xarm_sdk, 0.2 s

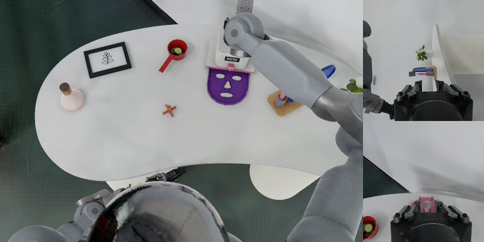R 755 -173 174, 66 -8 -74, -11 -99 1, 29. L 291 -11 66, 49 -87 0, 0 0 -100, 31. Camera 2 -20 1143, 39 2 -92, 4 -100 0
right.set_servo_cartesian([755.1, -172.8, 174.4, 179.0, -42.0, -5.6])
right.set_gripper_position(244)
left.set_servo_cartesian([291.2, -11.4, 65.5, -90.0, -0.2, -150.6])
left.set_gripper_position(260)

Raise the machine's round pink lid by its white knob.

right.set_servo_cartesian([734.8, -169.8, 191.9, 179.0, -42.1, -5.6])
right.set_gripper_position(252)
left.set_servo_cartesian([291.2, -11.4, 65.6, -90.1, -0.2, -150.6])
left.set_gripper_position(270)
